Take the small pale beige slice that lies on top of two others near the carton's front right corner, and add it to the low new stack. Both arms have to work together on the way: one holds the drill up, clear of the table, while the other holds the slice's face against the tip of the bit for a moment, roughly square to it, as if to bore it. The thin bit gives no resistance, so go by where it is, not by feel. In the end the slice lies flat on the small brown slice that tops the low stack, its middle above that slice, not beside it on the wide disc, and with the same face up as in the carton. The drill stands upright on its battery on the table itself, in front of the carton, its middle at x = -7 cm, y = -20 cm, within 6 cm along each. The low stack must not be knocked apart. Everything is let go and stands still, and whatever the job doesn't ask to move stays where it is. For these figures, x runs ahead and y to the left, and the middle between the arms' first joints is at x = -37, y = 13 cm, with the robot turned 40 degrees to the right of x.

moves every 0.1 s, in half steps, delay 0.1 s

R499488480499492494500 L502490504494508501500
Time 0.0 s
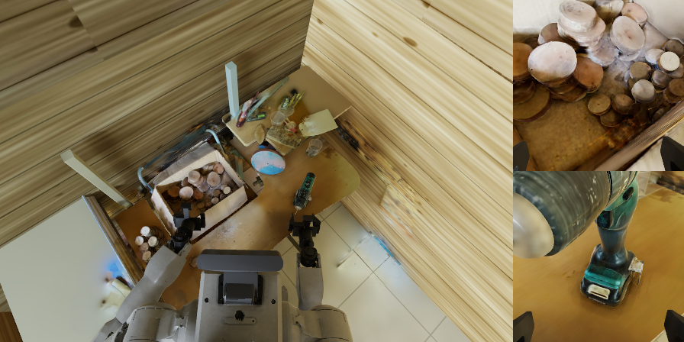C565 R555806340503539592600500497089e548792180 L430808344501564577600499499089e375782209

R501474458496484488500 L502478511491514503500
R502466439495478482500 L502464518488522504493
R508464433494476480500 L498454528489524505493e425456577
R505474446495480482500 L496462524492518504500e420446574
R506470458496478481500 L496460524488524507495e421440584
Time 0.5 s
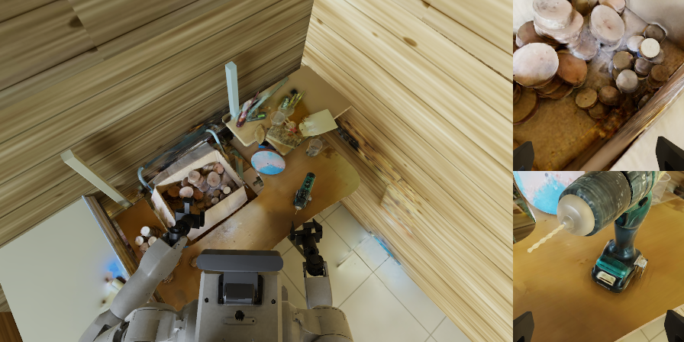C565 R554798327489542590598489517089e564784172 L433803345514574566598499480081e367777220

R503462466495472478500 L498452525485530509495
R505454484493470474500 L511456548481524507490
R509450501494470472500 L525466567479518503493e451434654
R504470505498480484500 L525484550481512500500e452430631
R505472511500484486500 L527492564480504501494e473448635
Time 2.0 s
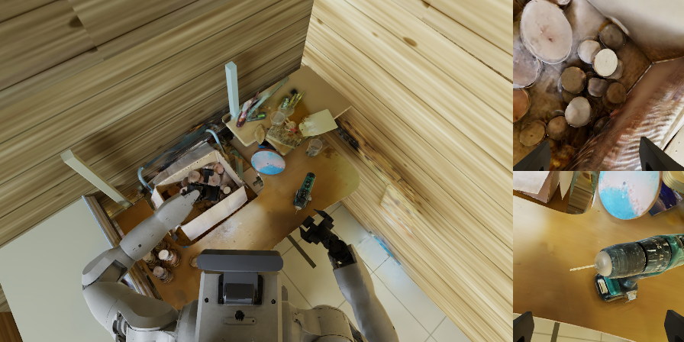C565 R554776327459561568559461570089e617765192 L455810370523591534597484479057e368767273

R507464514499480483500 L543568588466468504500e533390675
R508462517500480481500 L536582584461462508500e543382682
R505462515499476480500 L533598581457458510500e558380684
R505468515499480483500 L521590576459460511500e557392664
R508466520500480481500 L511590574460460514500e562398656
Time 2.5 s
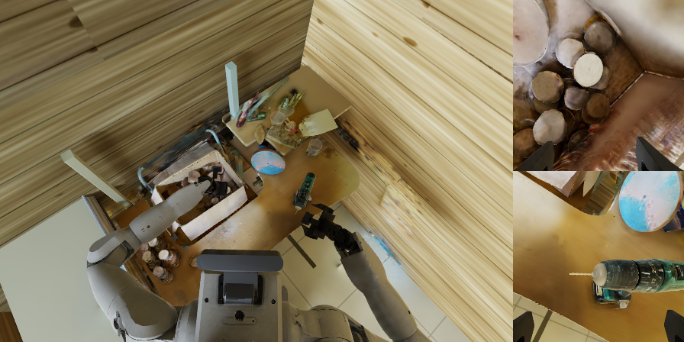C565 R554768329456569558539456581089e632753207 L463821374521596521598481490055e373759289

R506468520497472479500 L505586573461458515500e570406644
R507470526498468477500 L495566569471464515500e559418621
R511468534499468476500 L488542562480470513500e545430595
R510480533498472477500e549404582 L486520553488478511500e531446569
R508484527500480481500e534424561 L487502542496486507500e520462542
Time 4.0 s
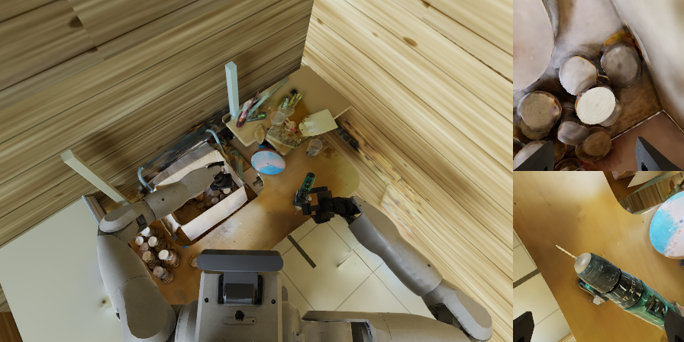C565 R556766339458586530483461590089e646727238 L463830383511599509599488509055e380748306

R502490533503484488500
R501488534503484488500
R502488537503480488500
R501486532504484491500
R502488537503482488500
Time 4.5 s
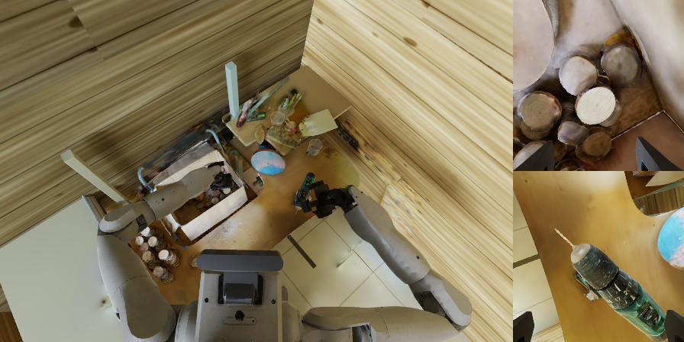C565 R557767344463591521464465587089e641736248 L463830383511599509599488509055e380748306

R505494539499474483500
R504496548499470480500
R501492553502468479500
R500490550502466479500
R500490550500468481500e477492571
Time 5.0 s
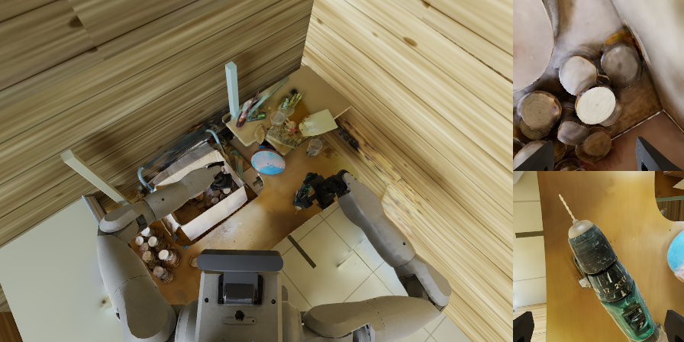C565 R558770351476597508436477574089e635742261 L463830383511599509599488509055e380748306

R501492549500470481500e484476568
R509494549498468477500e484472568
R512488554499468476500e479474568
R504486545502476482500e486472553
R502486537502480487500e490472544
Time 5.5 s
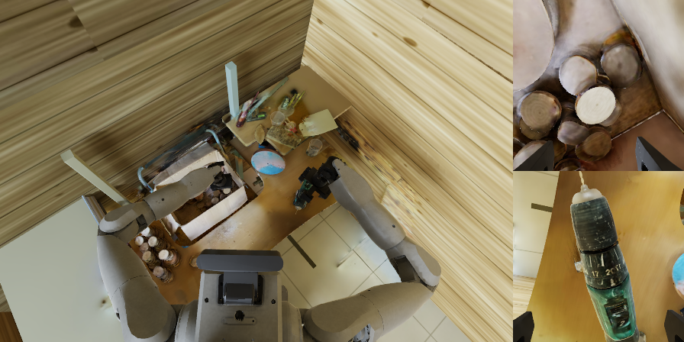C565 R559772358488599501420489559089e631740273 L463830383511599509599488509055e380748306

R505486532502482489500
R506486530504486491500
R502492523501488491500e497472527
R497498512502492494500e507462519
R505490518503492492500
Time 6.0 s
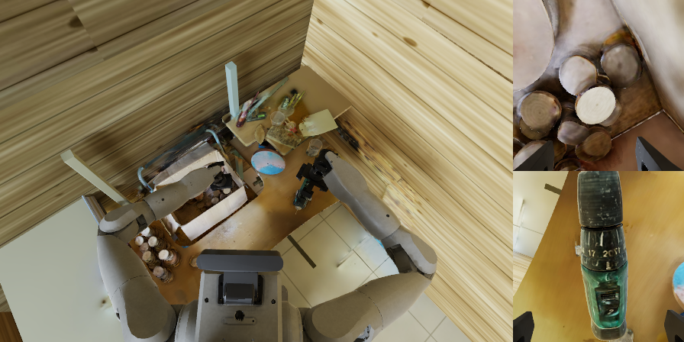C565 R559774361496600498412498547089e629736280 L463830383511599509599488509055e380748306

R511478527503490492500
R508484524502492494500e500466522
R497494512e503470514
R498490506
R503482509
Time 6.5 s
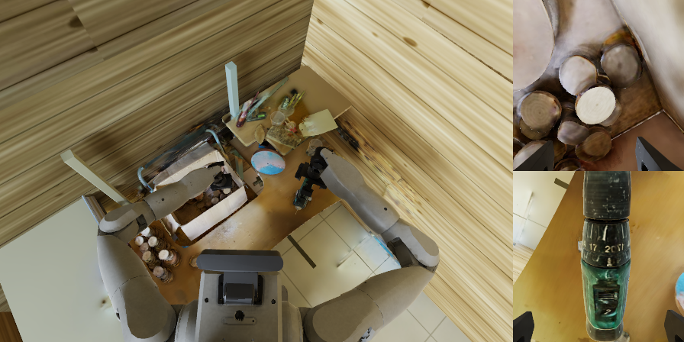C565 R560773364500600497409501542089e629731283 L463830383511599509599488509055e380748306

R504488508
R502494504
hold
R502496501
hold
hold
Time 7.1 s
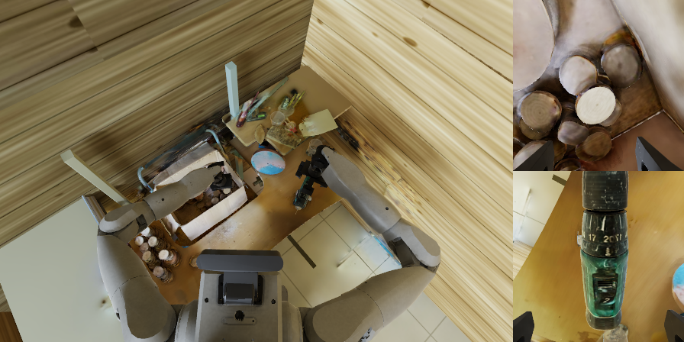C565 R560771365500600499410501543089e629730283 L463830383511599509599488509055e381749306

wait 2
R498522503 L502522501
R497544508500498500500 L506544502
R496564507 L506558499
R496572502498496499500e499496504 L512556493
R494556498e501486506 L511538495
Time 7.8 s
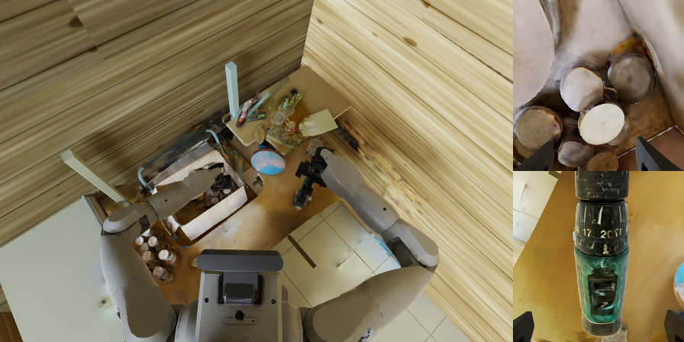C565 R560781366499600500409500542089e629731283 L463839384511599510599488510055e383751306

R502534504 L507524500
R503510517 L505518503
R504520508 L502516504
R499526497e499492504 L504514501e511516495
R501526496e501488506 L506512499e509518494
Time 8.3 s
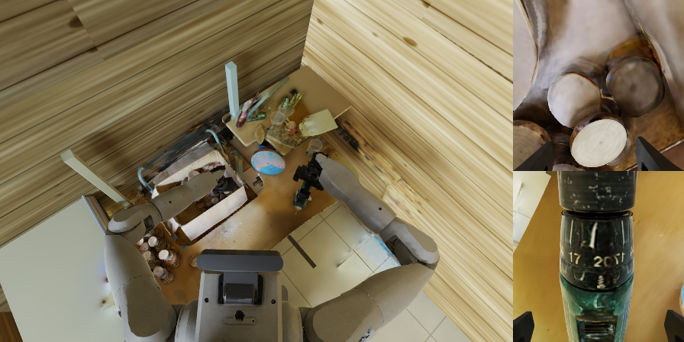C565 R559788367500600500409500541089e629730284 L464843384511599510599488510055e385754306

R503518499 L505514496
R503502509 L504512498
R504508508 L502510501
R502516501 L503508502
R501518498 L504508501
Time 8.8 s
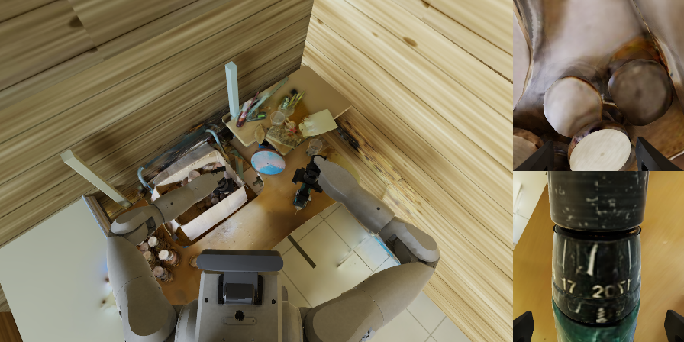C565 R560791367500600500409500541089e629730284 L464845384511599510599488510055e387756305

R501512498498498499479e499490504 L504506501500502500494
R501510498498500499479e501490506 L503502499500502500494
R502502501498500499490
R499490509
R499494504
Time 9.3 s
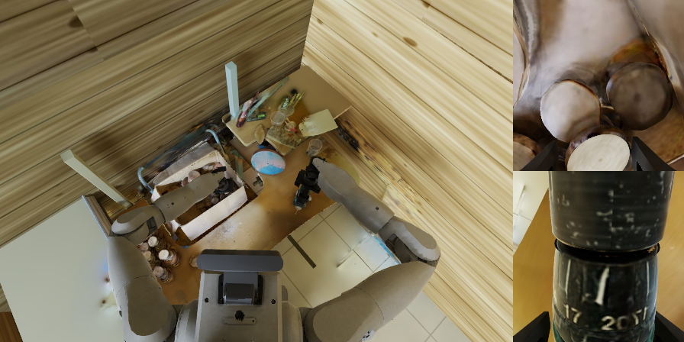C565 R560793367501600499408501540067e629729284 L464846384511599510599488510049e387756305

hold
R500502500500500500460 L503500499500500500460
R500502500500500500460 L502500501500500500460
R501502498500500500460 L500500500500500500464
R500502500500500500460 L500500500500500500464
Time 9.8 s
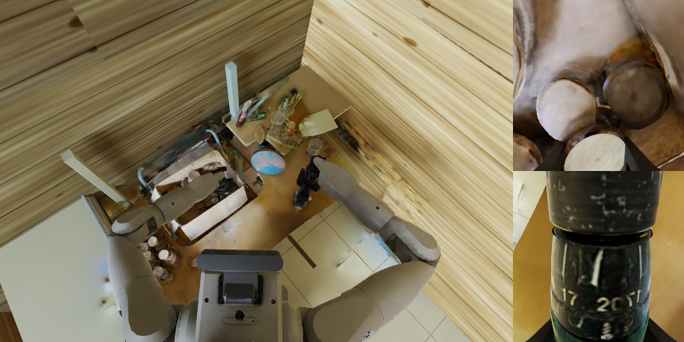C565 R560793367500600500409501540048e629729285 L465846384512599510599487509037e387756305

R500500500500500500460 L499500502500500500464
R500500500500500500460 L498502499
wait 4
R500474500 L492472497502500497490
R500450500 L486446493503502495490
R491428496 L472412491506504492490
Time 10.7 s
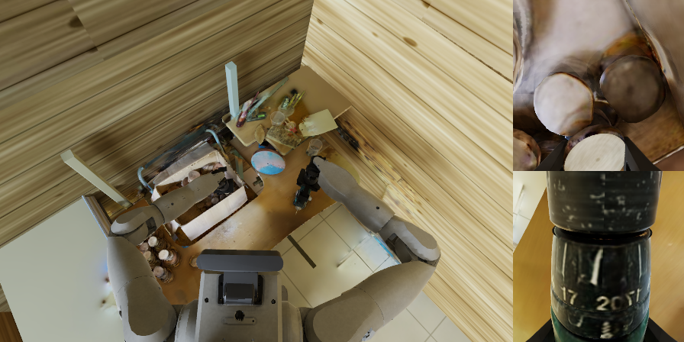C565 R560792364501600496408503540048e629727285 L465842381515598510599485507037e382753303

R481404504504502501490 L461390498509502489490
R461412505509506504490 L462390504511502491490
R443430506511506505490e496468521 L468406498513504492490
R437450494509504504490e492472523 L474422488510504492490
R454460496506502502490 L488452490506502494490
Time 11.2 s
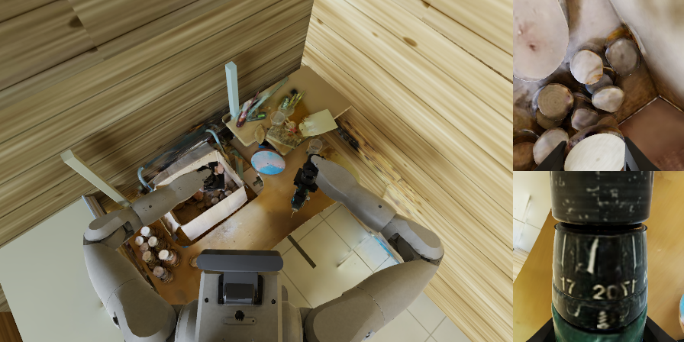C565 R552785359501600495411503545048e628725287 L457819379522596517597477503037e367745297

R452460497508502503490 L488460478512504496490
R443462496508506503490 L495454461522508493490
R437466490506506502490 L494448448523508491490
R426468485507504504490e481480533 L481462445522506495490
R422470480507504504490e479478536 L484464444525506495490
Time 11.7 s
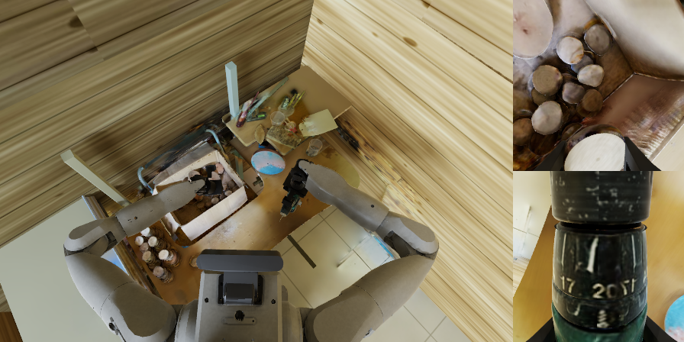C565 R541784355502600496413504549048e626725291 L456810371528591531596473493037e358740288

R434464488506504502490 L494466448523508494490
R432458494508504503490 L494468443522508495490
R427464490509506504490 L490466443525506495490
R434468488508506503490e474480536 L496468445522506493490
R430470483505504503490e472476539 L491474441520508494490
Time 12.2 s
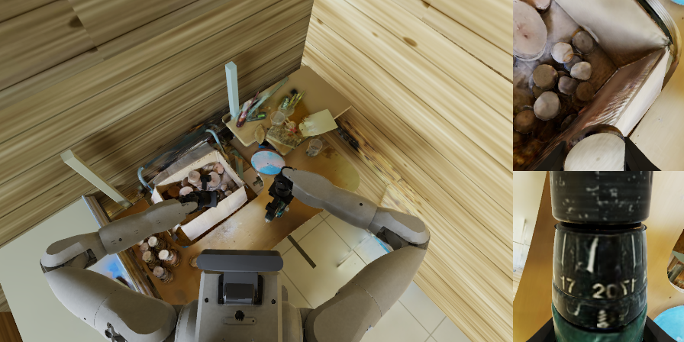C565 R526784347501600497416503555048e620724298 L456800357536580548593470480037e347735275

R428468481506504502490 L490470443525508495490
R432462491508504503490 L496468445522506495490
R436466491507502504490 L496472440522506495490
R441470492507504504490e471480533 L500468438526508493490
R454472494505504503490e477476528 L502474446520508494490
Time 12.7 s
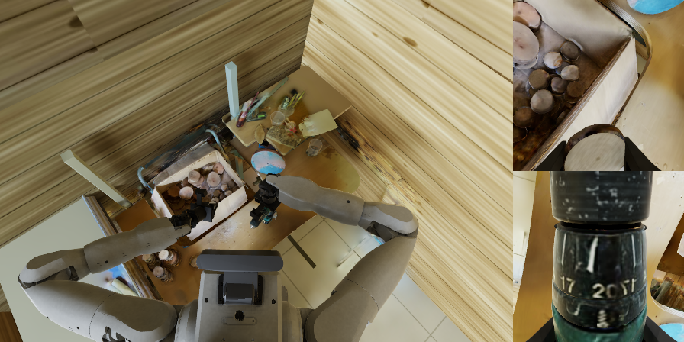C565 R512785340502600496420504560048e613723305 L456792343545564563589472465037e339729261

R472468503 L501478443520508494490
R484464513508498503490 L506472444528508494490
R492468516508500503490 L512480446520508494490
R493470514505500503490 L512484441519506493490
R493470514505500503490 L513478444526508493490
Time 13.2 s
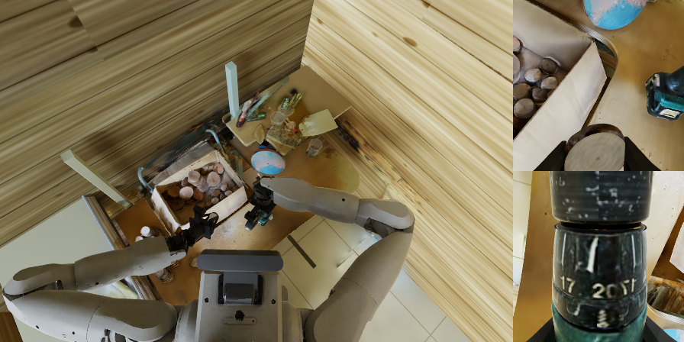C565 R510784340502600497419504559048e611721307 L458787332551549571586476454037e336726252

R491470513505500503490e500478507 L517480449520508494490
R494476513e500478507 L517488444519506493490
R497484508 L523480443527508492490
R499496502 L520486448520506494490
R499502497 L522490445518506495490e501516477
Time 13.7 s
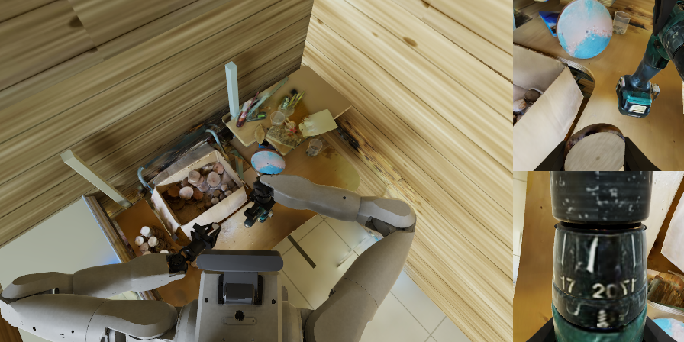C565 R509780342501600499419501559048e611719308 L463782317559530575581483443037e335726247

R499504497 L526482443526508493490
L525484444524508492490
L529494435519508493490
L527484441526508493490
L525482454522508493490e507526478
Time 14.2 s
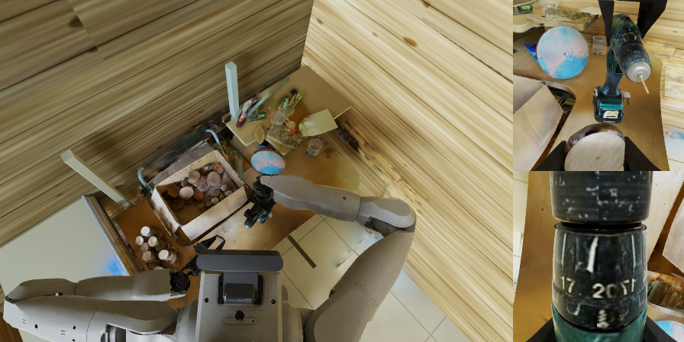C565 R509781341501600498419502559048e611719308 L469776304565508575576494435037e336730243

L528494461516506494490e509534479
L530492465520506494490
L534492463519508493490
L523496479509504494490
L513496506
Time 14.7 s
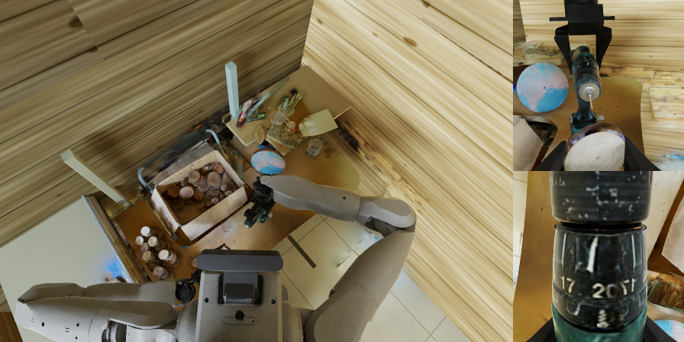C565 R509780341501600498419502559048e611719308 L476775296570495572572500430037e338738242

L511498517e508520498
L511498519e508518498
L514502512
L513506506
L511502512
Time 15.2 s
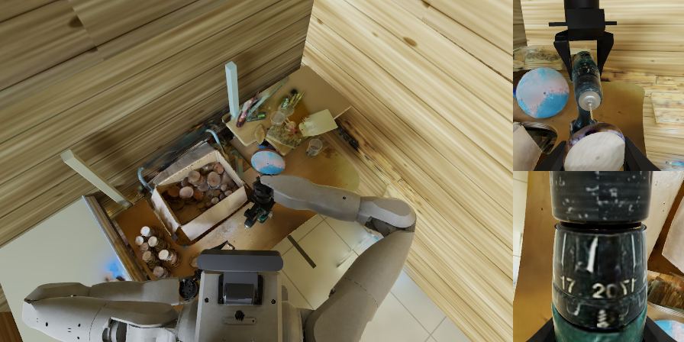C565 R509780341501600498419502559048e611719308 L478775300569494572573500431037e340742242

L509498515
L508498513
L505494511
L502494508
L500496507
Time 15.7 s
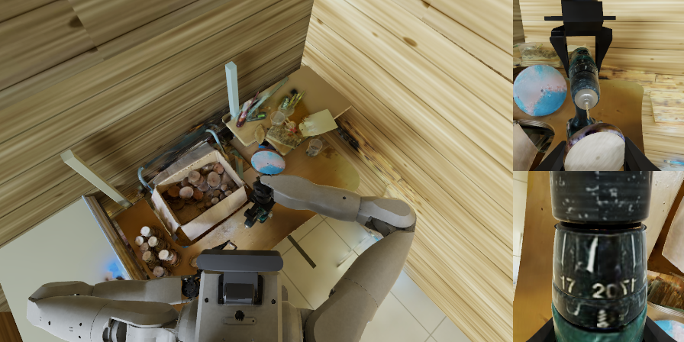C565 R509780341501600498419502559048e611719308 L480775301569495572572499431037e341744243

L501496506
L499496504
L499496504
L499496504
L499498504
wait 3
L513506516502500501490
L525514528503500499490
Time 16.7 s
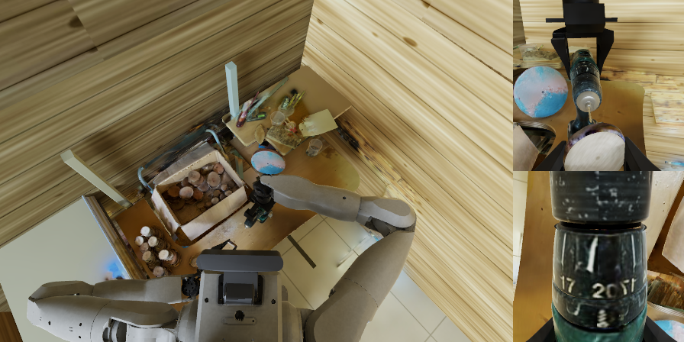C565 R509780341501600498419502559048e611719308 L481776303569495572573500431037e342746245

L526512529
L523506523
L518504519
L514500519
L511502517
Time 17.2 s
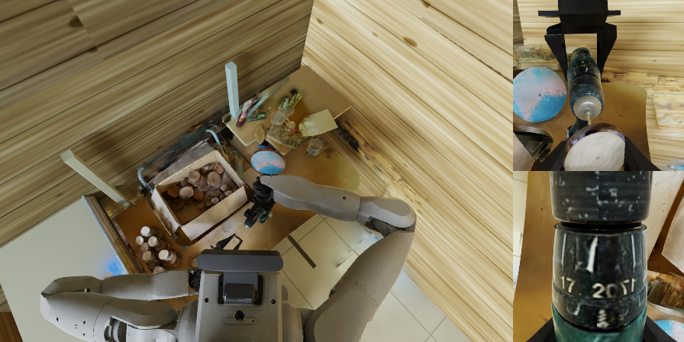C565 R509780341501600498419502559048e611719308 L485778309569494572573500431037e346751248

L509500508501500498490
L507500507e508514496
L508500510e508514496
L509504508
L511508502
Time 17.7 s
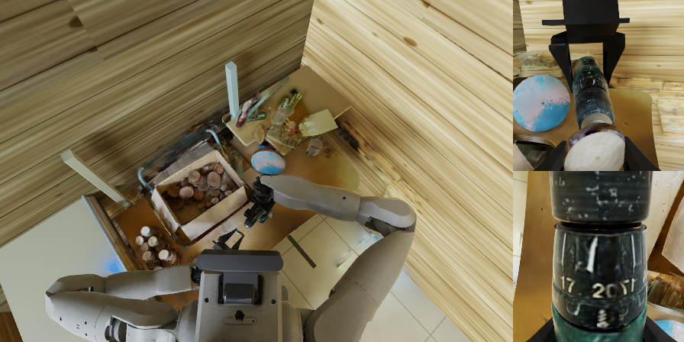C565 R509780341501600498419502559048e611719308 L487777312568492573573501431037e347753249

L506504502
hold
L501504498
L501504498
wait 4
L484502477
L468504457
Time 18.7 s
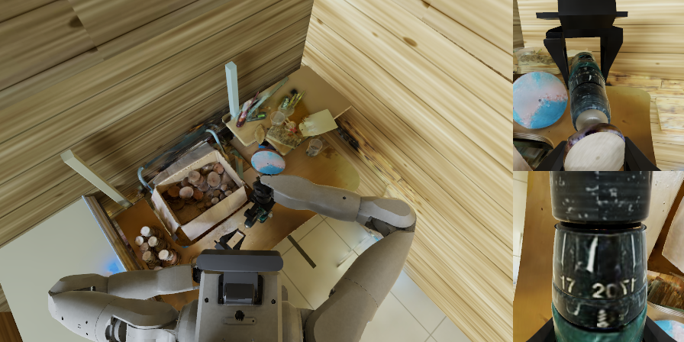C565 R509780341501600498419502559048e611719308 L488777312569492572573501431037e346752248

L448510451489500509490
L437518458479500517490
L433512478475500524490
L437512490472500527490
R500506500 L440508496472500527490
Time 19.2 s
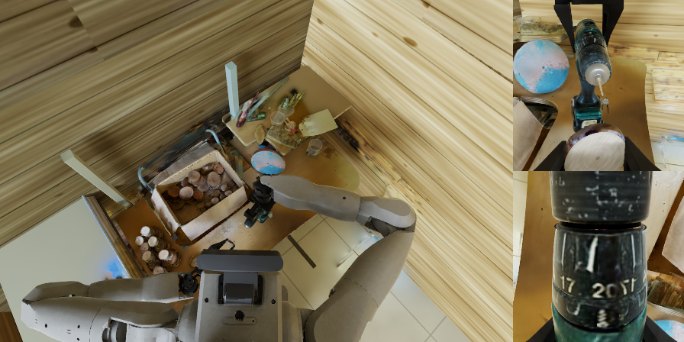C565 R509780341501600498419502559048e611719308 L474782302569516571572497431037e338736242

R500514500 L440502501475500527490
R500522500 L441504499475500527490
R501526498 L439506498473500526490
R501530498 L439506498473500526490
R499528497 L441504499475500527490
